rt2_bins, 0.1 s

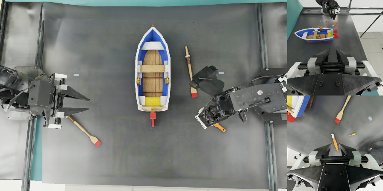R -66 -213 76, -2 2 -100, 62 -79 -3, 29. L -63 189 177, -3 -85 -53, -100 3 0, 22. Camera -149 -8 816, 18 3 -98, 2 -100 -3

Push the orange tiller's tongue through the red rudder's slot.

0 126 126 128 128 128 133 164 128 128 128 128 128 128 181
